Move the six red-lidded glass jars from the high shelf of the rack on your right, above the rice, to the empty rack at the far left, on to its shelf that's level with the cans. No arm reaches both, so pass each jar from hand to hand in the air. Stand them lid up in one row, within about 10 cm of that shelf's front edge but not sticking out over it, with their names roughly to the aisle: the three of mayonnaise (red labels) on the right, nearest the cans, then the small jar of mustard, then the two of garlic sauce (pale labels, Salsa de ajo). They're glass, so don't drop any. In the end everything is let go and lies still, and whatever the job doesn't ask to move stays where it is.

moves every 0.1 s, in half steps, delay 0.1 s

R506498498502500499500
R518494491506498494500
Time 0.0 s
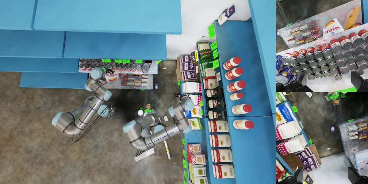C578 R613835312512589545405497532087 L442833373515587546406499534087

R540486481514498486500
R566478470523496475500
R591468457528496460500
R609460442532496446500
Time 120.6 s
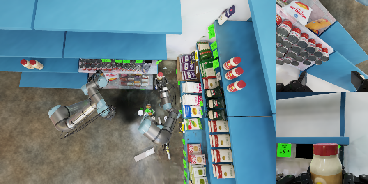C578 R558830357477500597597499523051 L405834359454576545430500429087

R302548426500460500490
R321544421500464500490
R341540423498466501490
R375532434498474501490
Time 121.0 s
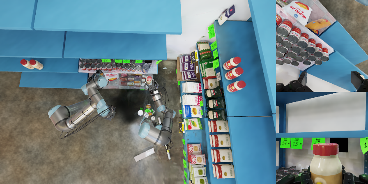C578 R531836348459500591591499541051 L405834359454576545430500429087

R417522453498482501490
R451512471500490500490
R475506483
R488502491
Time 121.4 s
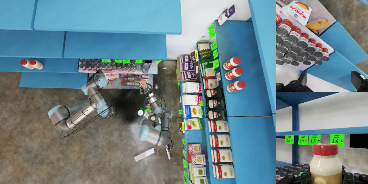C578 R521839342453500588588500547051 L405834359454576545430500429087

R494502496
hold
hold
hold
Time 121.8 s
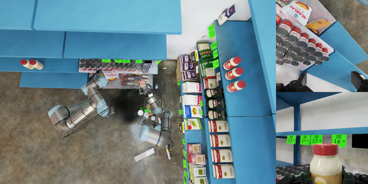C578 R520839342452500588588499548051 L405834359454576545430500429087

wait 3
R496498506500498500490
R480494520500494500490
R453488542500486500490
R416482568500478500490
R372482592500472500490
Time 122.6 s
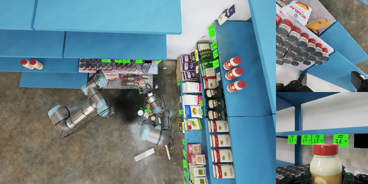C578 R517838345449500586586500551051 L405834359454576545430500429087

R317488607500464500490
R264500612500458500490
R299504586500466500490
R259518575500464500490
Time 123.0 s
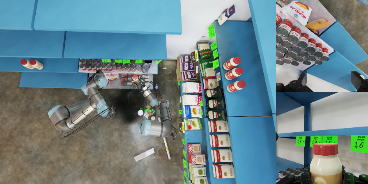C578 R499837356439500579579500561051 L405834359454576545430500429087

R220534555500462500490
R269530538500470500490
R230544517500468500490
R298536506500476500490
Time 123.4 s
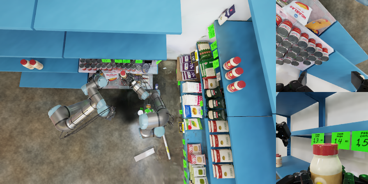C578 R467841364427500568568500573051 L405834359454576545430500429087

R264548486500474500490
R241558465500472500490
R289548467500476500490
R283554452500476500490
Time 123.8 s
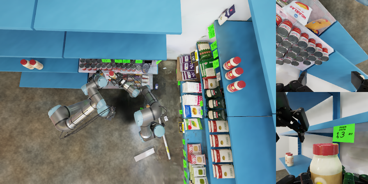C578 R442846363421501561561500579051 L405834359454576545430500429087

R305550446500478500490
R340544449500482500490
R387530462501488502490
R432518475501492502490
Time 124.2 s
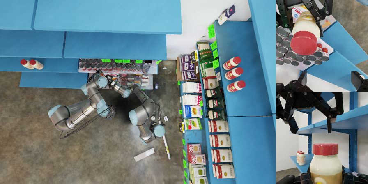C578 R416852357415501553553500585051 L405834359454576545430500429087

R464508487
R483502493
R490500497
R496498499
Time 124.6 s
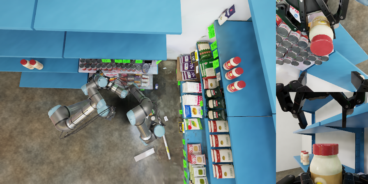C578 R412854355414500551551500586051 L405834359454576545430500429087

hold
hold
hold
hold
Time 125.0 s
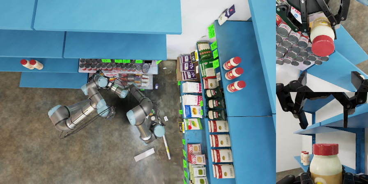C578 R412853355414500551551500586051 L405834359454576545430500429087

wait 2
R492496503
R485490505
R476486509
R472482510
R476486509
R476486509
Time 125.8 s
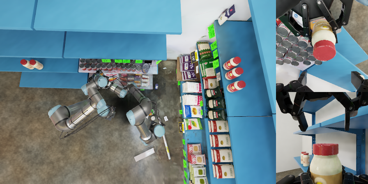C578 R409851356414500551551500586051 L405834359454576545430500429087

R478484510
R480486509
R482484509
R484484508
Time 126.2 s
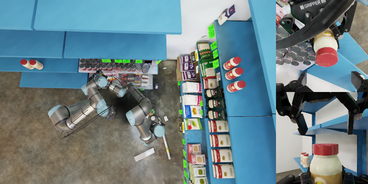C578 R407850357414500551551500586051 L405834359454576545430500429087

R486484507
R487484507
R489486506
R491486505
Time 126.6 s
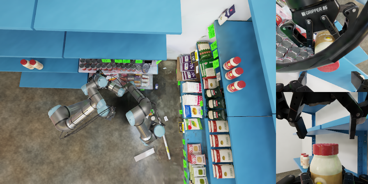C578 R405848358414500551551500586051 L405834359454576545430500429087

R493486505
R493486505
R495486504
R495486504
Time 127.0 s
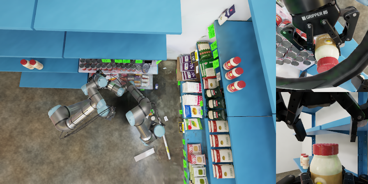C578 R404847359414500551551500586051 L405834359454576545430500429087

R497486503
R496488501
R496488501
R496488501
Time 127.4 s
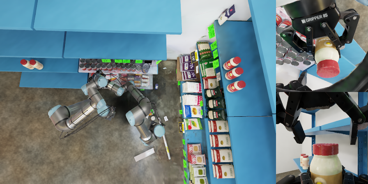C578 R404846359414500551551500586051 L405834359454576545430500429087

R496488501
R498488501
R498488501
R498488501
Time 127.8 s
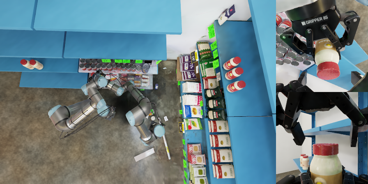C578 R404845360414500551551500586051 L405834359454576545430500429087

R496488501
R496488501
R496488501
R496488501
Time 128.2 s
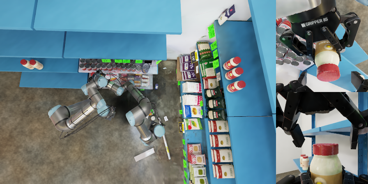C578 R403844360414500551551500586051 L405834359454576545430500429087

R498490501
R498492501
R500494500 L500500500500500500460
R499494498 L500500500500500500460
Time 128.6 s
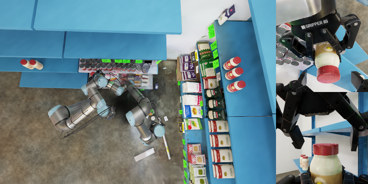C578 R403843360414500551551500586051 L405834359454576545430500429087

R499494498 L500500500500500500460
R499496498
R499496498 L500500500500500500460
L500500500500500500460
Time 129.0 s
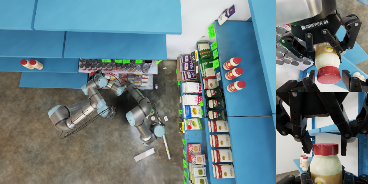C578 R403843360414500551551500586051 L405834359454576545430500429052

L500500500500500500460
L500500500500500500460
L500500500500500500460
hold
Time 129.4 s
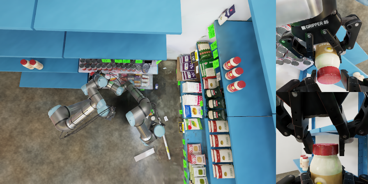C578 R403843360414500551551500586051 L405834359454576545430500429052

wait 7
R500500500500500500536
R500500500500500500536
R500500500500500500536
R500500500500500500536
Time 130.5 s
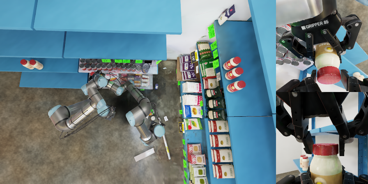C578 R403843360414500551551500586052 L405834359454576545430500429052

R500500500500500500535
R499510504499502498518
R499510504
R499510504
